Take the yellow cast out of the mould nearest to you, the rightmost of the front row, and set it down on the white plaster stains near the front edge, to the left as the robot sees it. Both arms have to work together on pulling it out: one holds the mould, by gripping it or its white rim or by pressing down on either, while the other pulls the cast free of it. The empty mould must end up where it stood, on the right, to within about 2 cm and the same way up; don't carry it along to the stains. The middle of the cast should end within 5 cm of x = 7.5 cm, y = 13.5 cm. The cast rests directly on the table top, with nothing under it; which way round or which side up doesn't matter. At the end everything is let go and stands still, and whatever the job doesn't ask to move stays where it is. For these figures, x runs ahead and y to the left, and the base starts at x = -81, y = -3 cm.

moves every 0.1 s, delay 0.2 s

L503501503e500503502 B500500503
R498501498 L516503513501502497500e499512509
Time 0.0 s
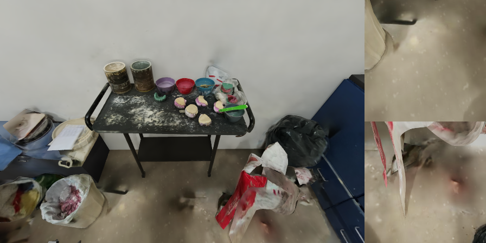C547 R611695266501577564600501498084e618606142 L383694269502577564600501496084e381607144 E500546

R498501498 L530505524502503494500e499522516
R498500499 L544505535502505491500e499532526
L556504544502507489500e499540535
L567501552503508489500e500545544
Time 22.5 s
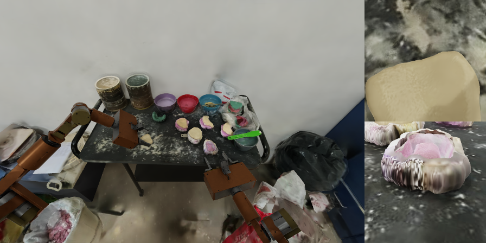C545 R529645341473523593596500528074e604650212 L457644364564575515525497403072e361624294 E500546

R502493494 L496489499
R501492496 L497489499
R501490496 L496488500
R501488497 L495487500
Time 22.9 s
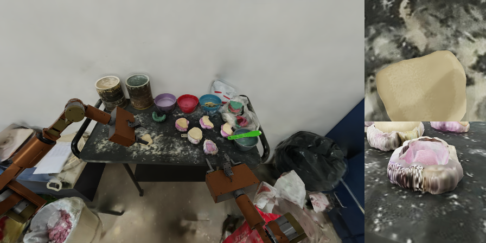C545 R530642338473522594596500528074e604650210 L455640363564575514525497403072e360623295 E500546

R501490498e495499495 L496490499
R500495499e495499494 L498495500
hold
hold
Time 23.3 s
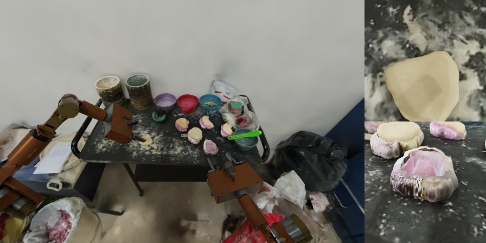C545 R530638336473523593596499528074e604649209 L453635363564575514525497403072e359621296 E500546

hold
hold
hold
hold
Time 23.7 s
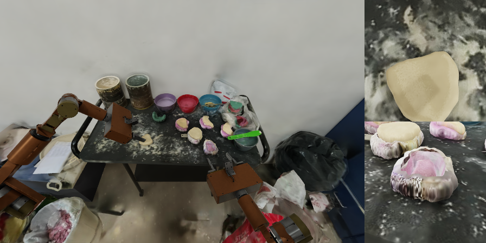C545 R530638336473523593596499528074e604649209 L453634363564575514525497403072e359621297 E500546

hold
hold
hold
hold
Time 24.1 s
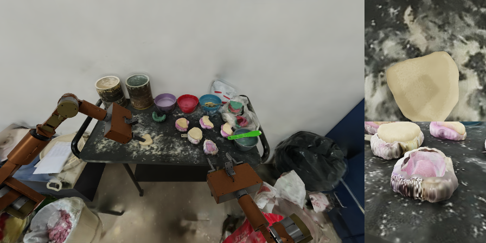C545 R530638336473523593596499528074e604649209 L453634363564575514525497403072e359621297 E500546

hold
hold
hold
hold
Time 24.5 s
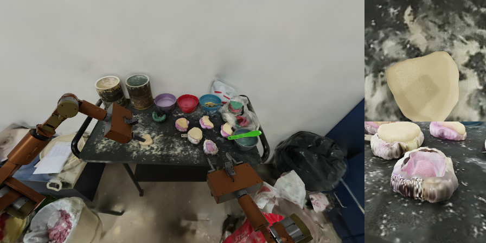C545 R530638336473523593596499528074e604649209 L453634363564575514525497403072e359621297 E500546

done
